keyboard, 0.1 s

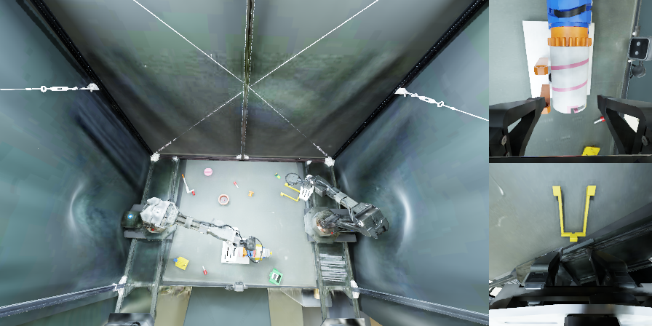R 388 1161 364, 0 100 0, 47 0 89, 48. L -36 1120 55, 0 98 -18, -6 -18 -98, 63. Camera 1252, 3 90 43, 100 -3 0

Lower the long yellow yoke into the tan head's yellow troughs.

R> x1
